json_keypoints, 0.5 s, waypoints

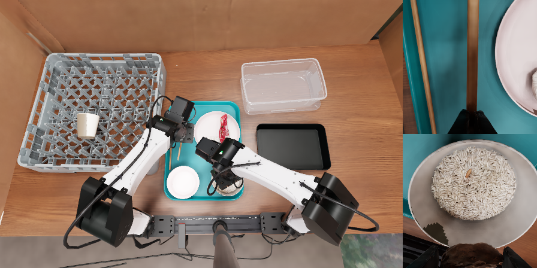R 147 -44 107, -13 -7 -99, 46 -89 0, 42. L 317 113 119, 29 -7 -95, -16 -99 2, 6. Camera 38 30 914, 32 2 -95, -3 -100 -3
{"right": {"points": [162.6, -35.5, 225.4, 132.6, -16.7, 106.7, 161.2, -71.4, 106.9]}, "left": {"points": [281.8, 121.3, 233.5, 314.9, 100.3, 119.4, 319.2, 126.3, 118.9]}}

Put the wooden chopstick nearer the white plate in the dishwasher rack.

{"right": {"points": [175.9, -63.6, 226.8, 150.6, -43.7, 107.4, 177.1, -97.0, 107.7]}, "left": {"points": [297.8, 150.8, 262.2, 335.3, 130.0, 149.6, 338.5, 151.1, 148.8]}}
